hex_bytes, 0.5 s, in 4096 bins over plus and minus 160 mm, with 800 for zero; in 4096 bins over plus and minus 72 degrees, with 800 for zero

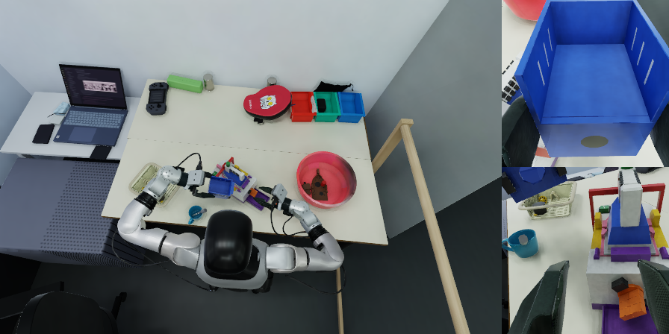R 48 944 384, -88 17 44, 46 11 88, 45. L -118 872 379, 87 50 -2, -12 16 -98, 60. Camera 1083, 2 88 47, 100 -2 0

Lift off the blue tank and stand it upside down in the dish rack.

5D986E8E46344D75F371F2AE6B242D7053FE9C96F1
